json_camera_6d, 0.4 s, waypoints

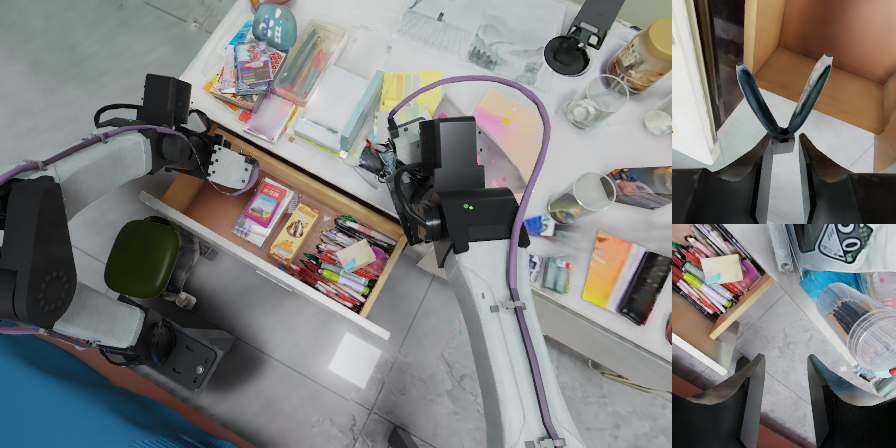R 135 -8 651, -2 -15 99, 93 -36 -4, 34. L -263 -136 818, 16 -6 98, -28 95 11, 21. Camera 1028, 0 -25 -97
{"right": {"position": [0.135, -0.008, 0.651], "rotation": [-0.357, -0.923, -0.147, 0.934, -0.355, -0.039], "gripper": 0.034}, "left": {"position": [-0.263, -0.136, 0.818], "rotation": [0.947, 0.291, -0.138, -0.278, 0.954, 0.108], "gripper": 0.021}}

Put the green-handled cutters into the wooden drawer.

{"right": {"position": [0.118, -0.058, 0.709], "rotation": [-0.511, -0.835, -0.205, 0.854, -0.519, -0.015], "gripper": 0.034}, "left": {"position": [-0.260, -0.114, 0.917], "rotation": [0.937, 0.308, -0.166, -0.286, 0.947, 0.147], "gripper": 0.003}}
